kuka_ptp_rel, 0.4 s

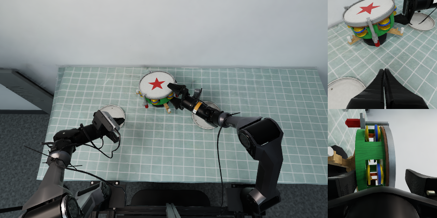R joints 25 126 -58 -34 -62 111, 427 29 124, 56 82 -6, 13 -1 99, 83. L joints 23 75 -29 -72 56 118, 274 229 153, 54 -60 -59, -74 -67 1, 0. Camera 36 50 851, 39 1 -92, 2 -100 0

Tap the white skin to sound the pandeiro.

R: PTP_REL {A1 0.53, A2 -0.77, A3 -0.23, A4 -0.43, A5 3.49, A6 -0.95}
R: GRIP(84.1)
